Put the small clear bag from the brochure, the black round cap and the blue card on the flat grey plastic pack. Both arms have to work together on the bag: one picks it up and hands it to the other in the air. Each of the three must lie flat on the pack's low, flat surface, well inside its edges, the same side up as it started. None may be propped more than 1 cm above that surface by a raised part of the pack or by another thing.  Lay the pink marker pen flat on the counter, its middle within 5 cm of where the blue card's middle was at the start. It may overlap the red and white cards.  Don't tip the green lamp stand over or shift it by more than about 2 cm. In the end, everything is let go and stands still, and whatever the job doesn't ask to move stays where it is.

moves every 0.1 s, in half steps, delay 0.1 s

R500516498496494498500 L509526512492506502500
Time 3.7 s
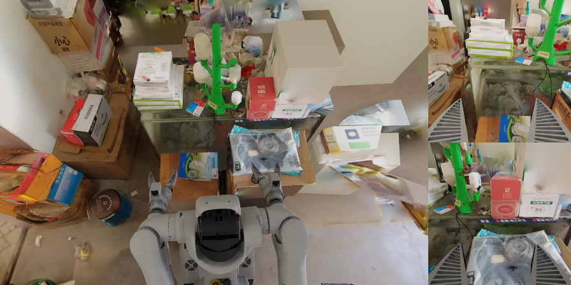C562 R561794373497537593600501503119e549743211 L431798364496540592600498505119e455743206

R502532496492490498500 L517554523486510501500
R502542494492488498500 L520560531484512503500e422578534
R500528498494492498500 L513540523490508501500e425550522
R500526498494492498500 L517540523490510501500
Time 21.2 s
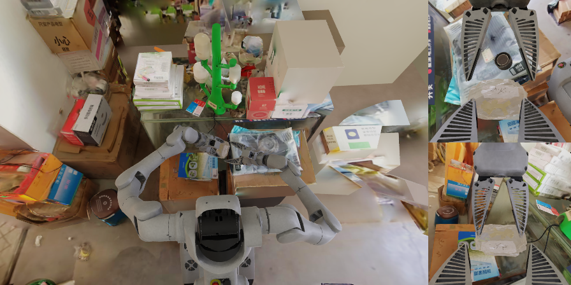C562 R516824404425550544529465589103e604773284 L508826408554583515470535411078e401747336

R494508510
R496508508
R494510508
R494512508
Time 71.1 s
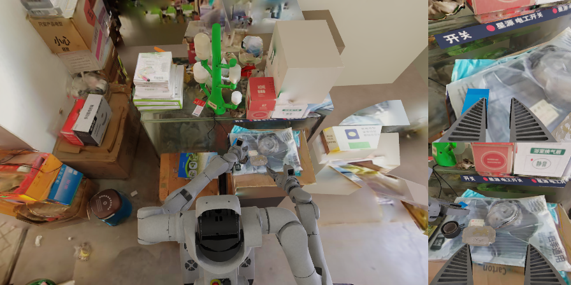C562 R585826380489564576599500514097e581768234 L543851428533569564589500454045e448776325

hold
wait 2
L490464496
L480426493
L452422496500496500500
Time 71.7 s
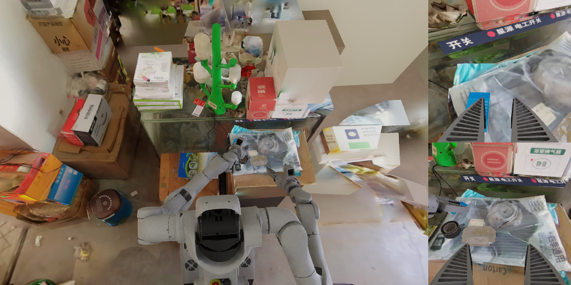C562 R585826380489564576599500514097e581768234 L542843428533568565589500454048e446777324

L434432503502494500500
L417440510504492500500
L409442513504492500500
L407444513506492500500
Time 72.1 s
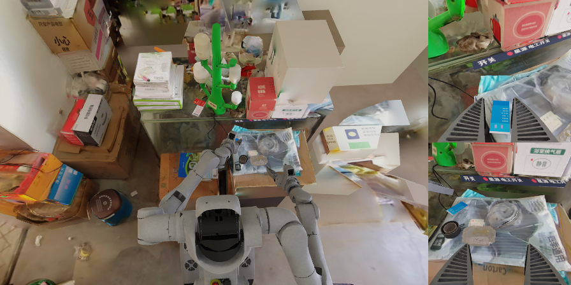C562 R585826380489564576599500514097e581768234 L529829431531566568591500459048e439778321

L407442515506492498500
L405444515504492498500
L405442515506492500500
L409442515506492500500
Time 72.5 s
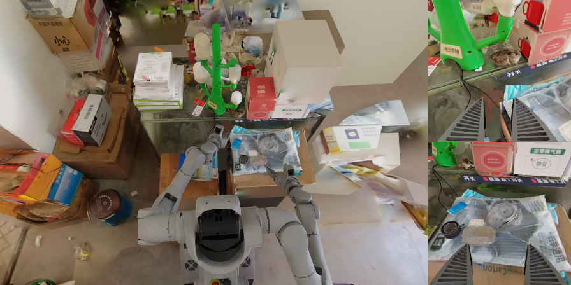C562 R585826380489564576599500514097e581768234 L510816435527562574594501465048e431779318

L409442515504492500500
L409442515506492500500
L409440515506492498500e448484497
L409440515506492498500e444480501
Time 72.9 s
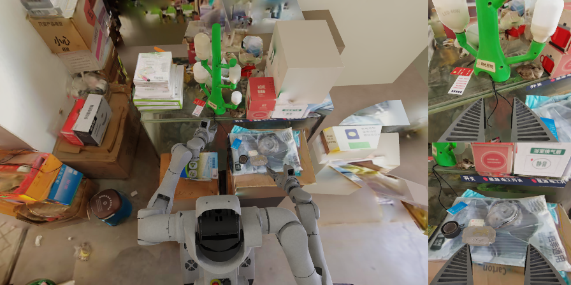C562 R585826380489564576599500514097e581768234 L492803440524558578596501471048e423778316

L401436523508490502500
L407436521506490500500
L411438520506492498500
L415440520506490500500e452472506
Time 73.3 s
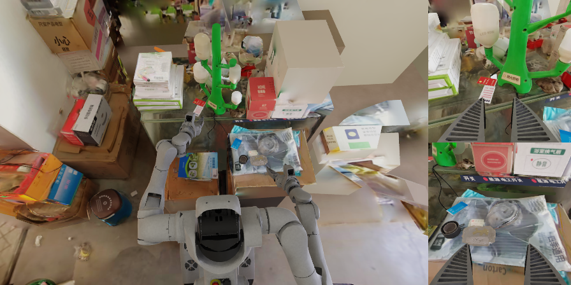C562 R585826380489564576599500514097e581768234 L472789445518554582598500478048e415775316

L417442522506488500500e453468510
L406438531508484500496
L416444530506482500500
L426450530504480500500
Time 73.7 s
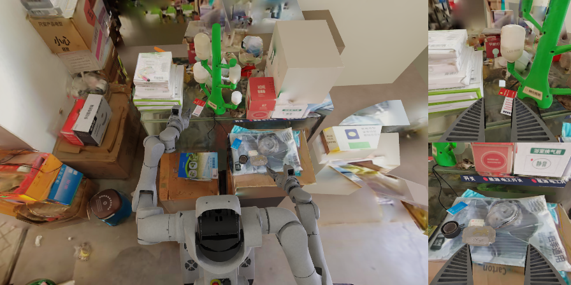C562 R585826380489564576599500514097e581768234 L455777450510549586599501488046e408771318

L434454533504480500500e493478526
L440458533504480500500e491474528
L436460535504476500500
L461472524502484498500
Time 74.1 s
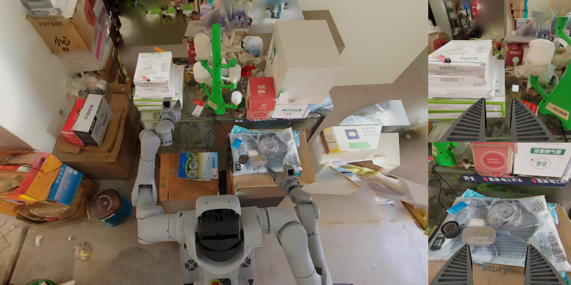C562 R585826380489564576599500514097e581768234 L441769456497547588600501503045e409768323

L465472526504480498500
L448470533504472500500
L471478525502482500500
L479482527500480500500
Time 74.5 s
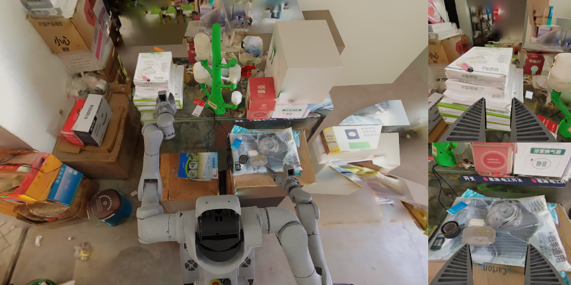C562 R585826380489564576599500514097e581768234 L432763463482545588598500520045e418766330

L456478538502470502500
L468476544502468498500
L462474546502464498500e583470552
L468472548502464498500
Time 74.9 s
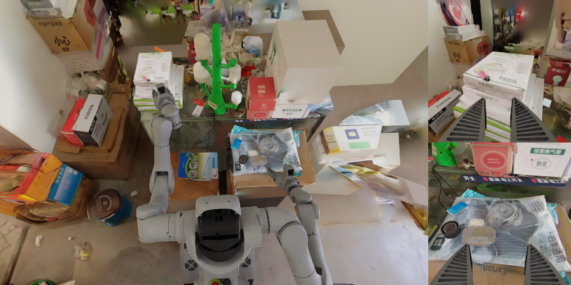C562 R585826380489564576599500514097e581768234 L421759469462544582591503541045e429764337

L473472551504464496500
L464472548504464498500
L470474545504468498500
L482480531502480498500
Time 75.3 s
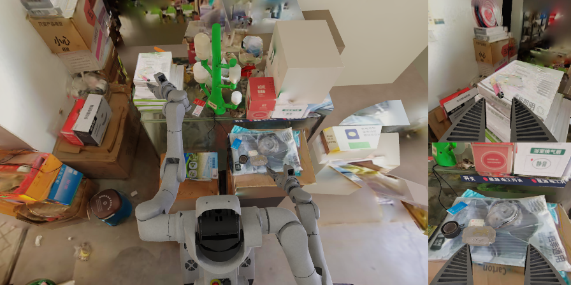C562 R585826380489564576599500514097e581768234 L412755478442542570577501564045e442754347

L489490525502492498500
L477500523
L473504521500496500500e507478510
L475502515e512480509
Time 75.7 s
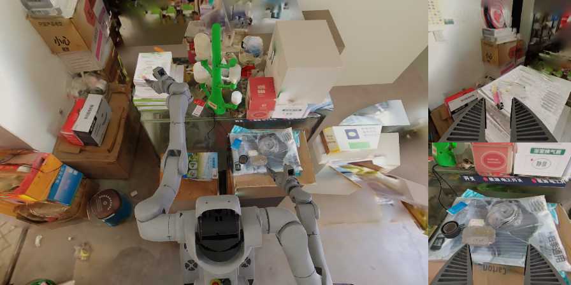C562 R585826380489564576599500514097e581768234 L406754484436542565572501570045e445746352

L499502516
L491502512500498500500
L486502507
L486500505
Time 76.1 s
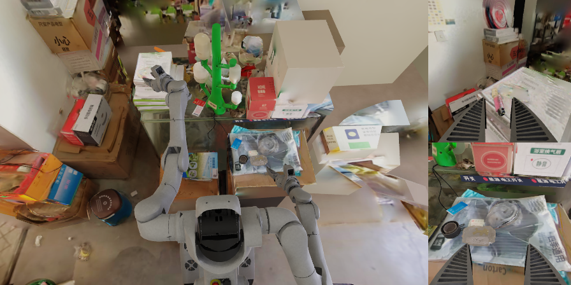C562 R585826380489564576599500514097e581768234 L406755487437542565572501569045e445743353

L486502505
L488502505
L488502505500498498500e506490504
L490502503e508492502
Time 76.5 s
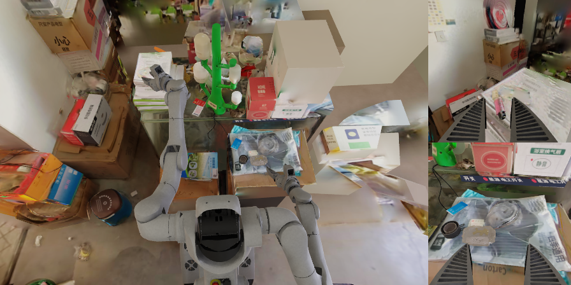C562 R585826380489564576599500514097e581768234 L404755488436542565571501570045e444742354

L504500504
hold
hold
hold
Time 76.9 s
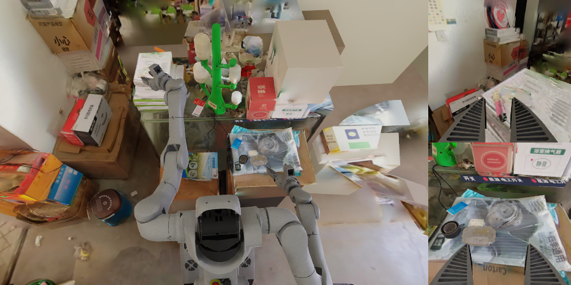C562 R585826380489564576599500514097e581768234 L403755488436542565571500570045e445741354

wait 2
L487512513
L479522523
L479516517
L481512515
L483514515
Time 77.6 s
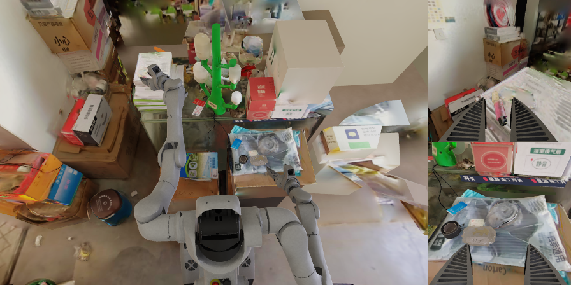C562 R585826380489564576599500514097e581768234 L401759492436542565571500570045e442739355

L483514513
L490506507
L494506504
L496510504
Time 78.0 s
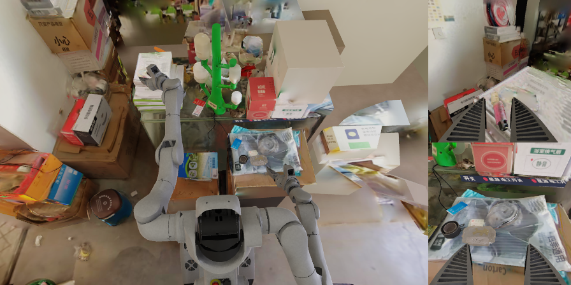C562 R585826380489564576599500514097e581768234 L398761494436542565571500570045e440736356

L496512504
L496506502
L496506502
L496508502
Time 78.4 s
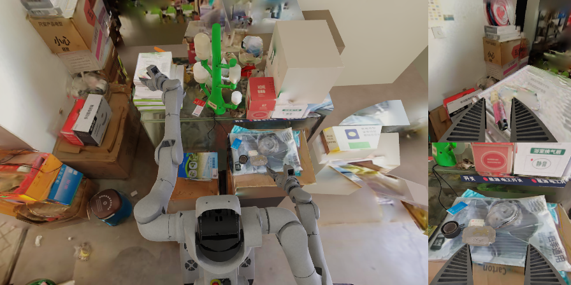C562 R585826380489564576599500514097e581768234 L398763495436542565571500570045e440735356

L494510502
L494508502
L496504500500498502495
L498500500500498502495
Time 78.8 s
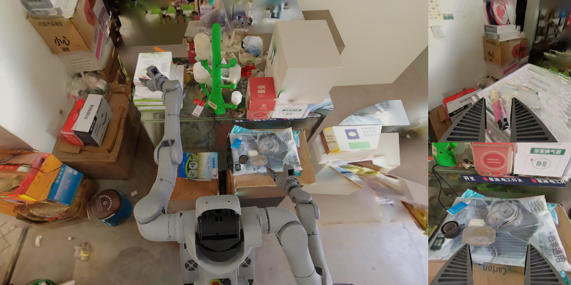C562 R585826380489564576599500514097e581768234 L397764495436542565571500570044e439735356

L498500498500500500490
L498500498500500500490
L500506498498500500490
L502506498498500500490
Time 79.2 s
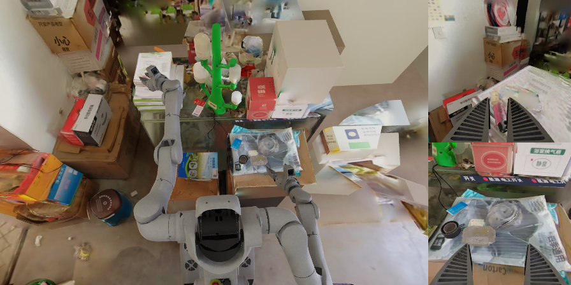C562 R585826380489564576599500514097e581768234 L397764495436542565571500571029e439735357

L500500498500500500490
L498502498500500500490
L500504498498500500491
L502504498498500500493
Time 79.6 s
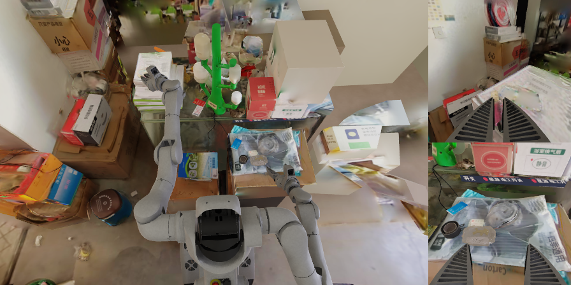C562 R585826380489564576599500514097e581768234 L397764495436542565571500571012e439735357

L500504498498500500494
L500504498498500500495
L500504498500500500495
L498504498500500500505
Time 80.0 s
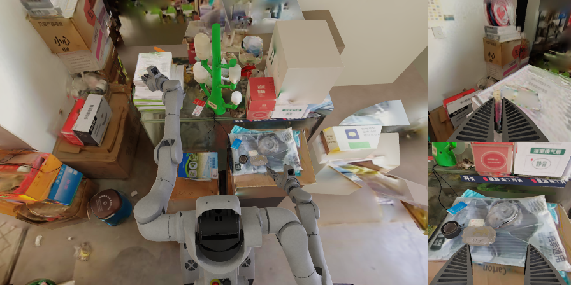C562 R585826380489564576599500514097e581768234 L397764495436542565571500570011e439734357

L500504498
hold
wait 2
R483504517500490500495 L509480484
R466506534498480498495 L515456471
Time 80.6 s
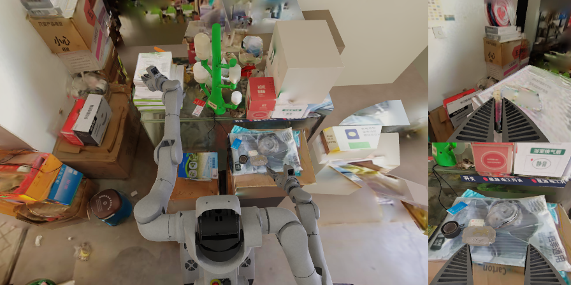C562 R584827381487564576599501516095e583768236 L397762494436541565571500571011e440738355

R462506540500476498490 L532472454498506500500
R466506538500478498490 L543498442498512500500
R474504531500484500494 L539518448498510498500
R477500529500486500492 L541526450498512498500
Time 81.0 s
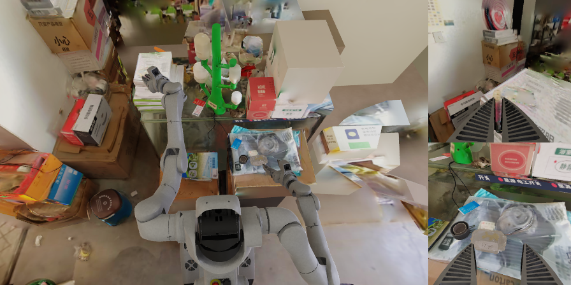C562 R577828387478565573596500529082e589770243 L402756486438541567574500568011e444748351

R475504527500484500495 L547524446498514498500
R473504529500482498500 L549530440496514498500
R483500521500490498500 L534524462498510500500
R483500523500488500495 L538528468498510500500
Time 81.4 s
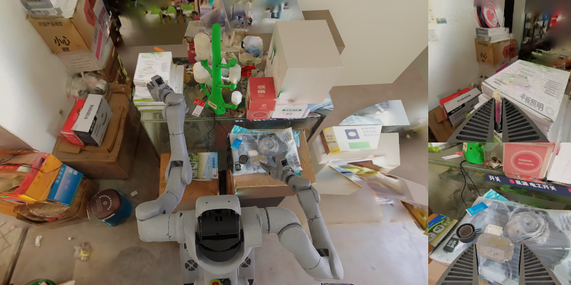C562 R572829393471565570592500539076e595771251 L411759475445541572579500561011e448761342

R475506527500484500495 L548532460498512498500
R474502533502484498493 L552536457498514498500
R474500533502484498490 L556544465498514500500
R474502533500482500490 L557552473498512500500
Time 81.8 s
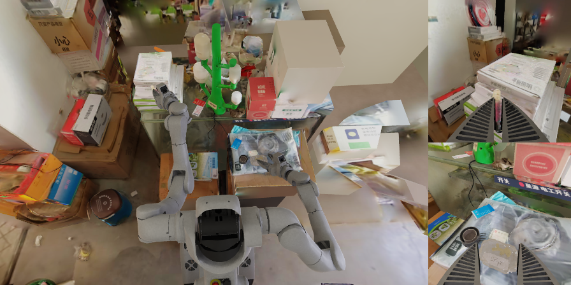C562 R568830396464565567588500547066e599771257 L419763469450541576584500555011e450767335

R476502533500482500500 L555552475498512498500
R478500533502484498492 L557550483500510498500
R478500533502486498495 L557552489500508500500
R476502531500486498500 L557554491500508500500
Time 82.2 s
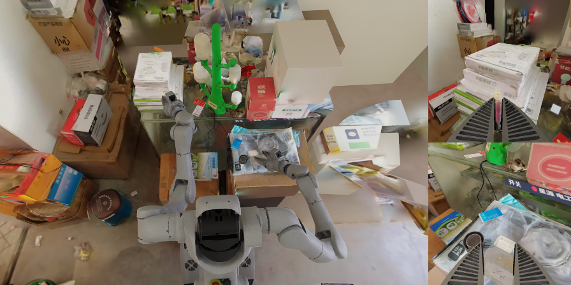C562 R562832402456566561581501558051e603771267 L432773465457541580588500548011e452774327

R487498523502490498500 L536538494498506498500
R489498525502490498492 L534538494498506498500
R479506525500488500495 L548544494500508500500
R478502531502486500500 L559554491500510500500
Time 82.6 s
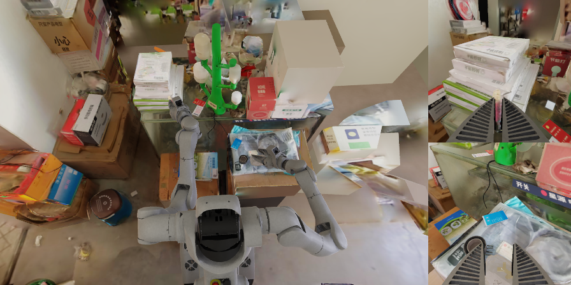C562 R558833405452566557577501564047e605771273 L439780464460542582590500544011e452777323

R489498523502492498500 L534540492
R491498524502492498493 L534538494498506500500e489510485
R481506523500490500495 L548544494500508500500e489510483
R480506531500488500500 L551554491500508500500
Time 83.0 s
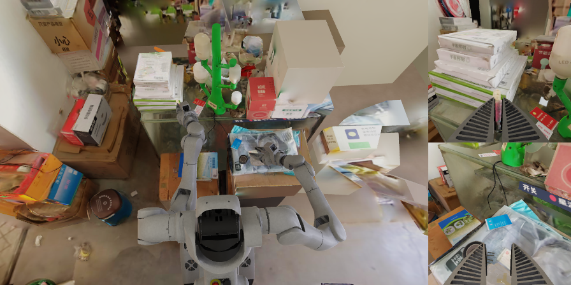C562 R554834409448566554572501569042e606771280 L449788463465542584592500539011e452779319

R489500525502492498500 L532538492
R489498529502492498495 L534540500498504498500
R477508527500488500495 L546548504500506500500
R482504531502490498500 L546546504500508500500
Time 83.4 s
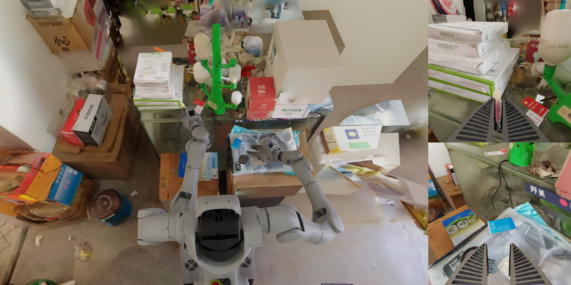C562 R550837413444567549567501574037e605772288 L457796462468542585594500535011e452781316

R480504537504488498495 L531548518e484498509
R470510541502486500495 L524554533500504500500e483490523
R484500533502492500500 L509530524
R484498535502494500500 L502524534
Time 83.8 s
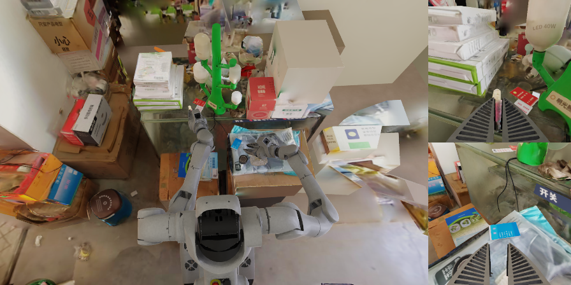C562 R546840418441567545561501580030e603773297 L463806466471542586595501531011e450780318

R474514531500490500500 L497532552
R479504529502492500500 L496524544
R480500533504492500495 L496520546
R475510529502490500495 L495526552e484466549
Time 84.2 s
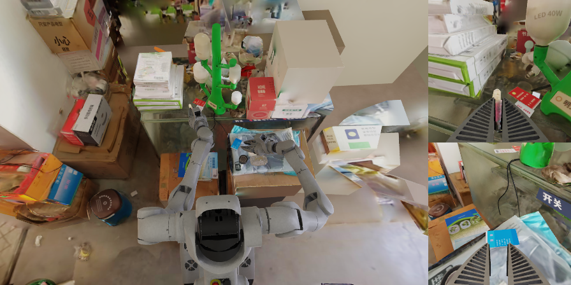C562 R541843424438567541555500583027e599774305 L463813475471542586595501531011e449776325

R479506529502492500495 L496522548e484464549
R481502529502492500493 L486512539
R481506523500492500494 L492512532
R483502523500494500500 L499512528
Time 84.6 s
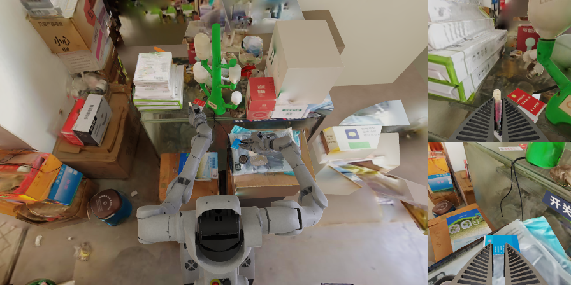C562 R537845428436567537550500586018e596774312 L462818482471542586595501531011e448770333

R487502519502494500500 L501510522
R489502513 L501508518
R492502510 L501504514e491482520
R494500504 L502504508e487486513
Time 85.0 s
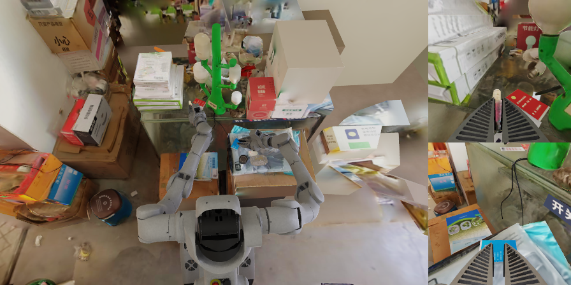C562 R536846431435567536549500587018e593774316 L462820485472542586595501531011e448766337

L490504503
L492508502
L496510500
L500510500
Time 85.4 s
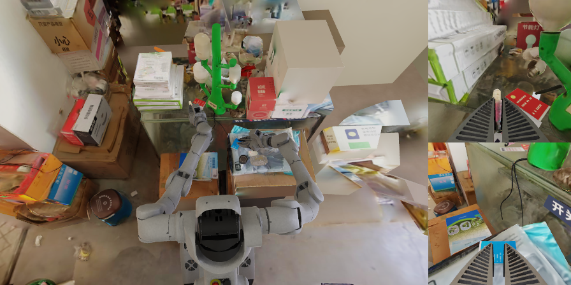C562 R535846431435567536549500587018e593774316 L461822486471542586595501531011e447764339

L502508502
L504504500
L504504498
L504504498
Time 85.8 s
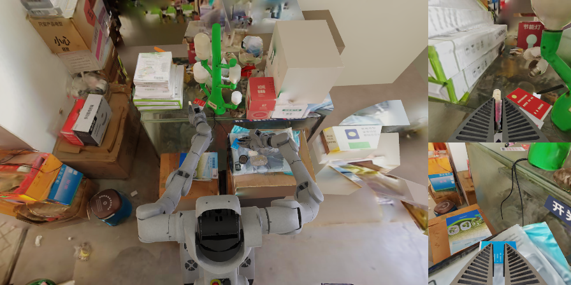C562 R535846431435567536548500588018e592774317 L461822486471542586595501531011e447764339

L504504498
L504504498
L504504498
L502504498
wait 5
R490504505 L502504500
R477508513 L502506500
R473510519 L500506500500502500523
R475508521 L500504498498502500523
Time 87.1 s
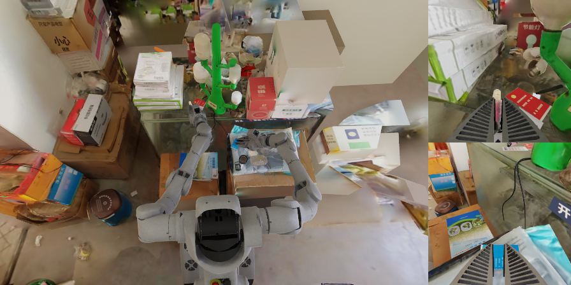C562 R532847432435567535548500588018e591774318 L462823486472541587595500531015e447764339

R477508519 L498502498498500500514
R479510517 L498498502
R485514513 L498478492
R491516512 L503456482
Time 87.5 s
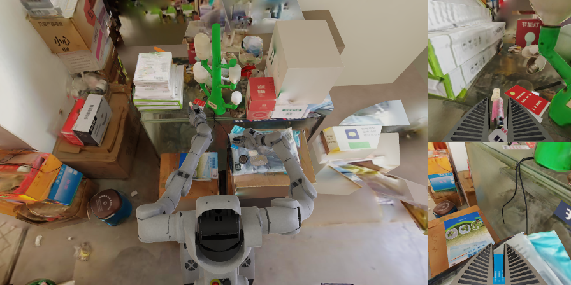C562 R527850435435567535548500588018e586775321 L463822486473542586595500530032e446766337

R498512508 L502454460e478536463
R500508504 L505456446e480540455
R502504504 L496474464
R504504502 L498480460
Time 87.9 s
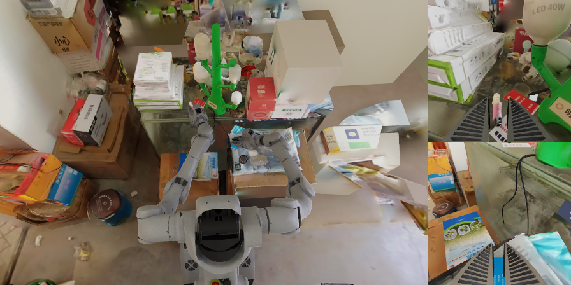C562 R526851435435567535548500588018e585775322 L465813479473542587595499530032e444771331

R504504502 L499472446
R504504502 L503474442
R504504502 L502488462
R504504502 L500488470e518520469
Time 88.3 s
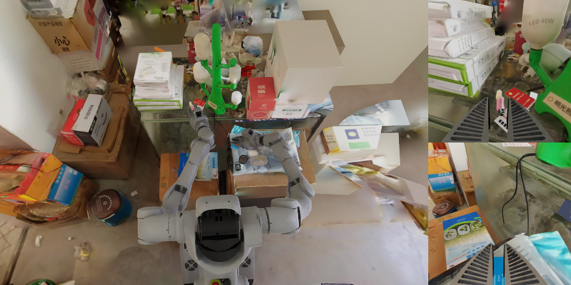C562 R526852435435567535548500588018e585775322 L466808470473542586595499530032e444777324

R504502502 L500484470e522520467
R504502502 L507486470
R502502502 L501488476
R502502502 L495488482
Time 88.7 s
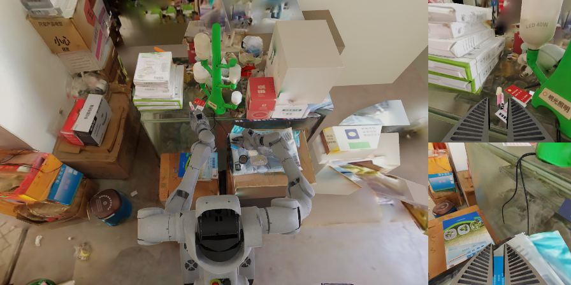C562 R526852435435567535548500588018e585776322 L467806464473543586595499530032e446780319

R504502502 L495490486
R504502502 L495490488e515508483
R504502502 L495490490e517508483
R504504502 L499494490
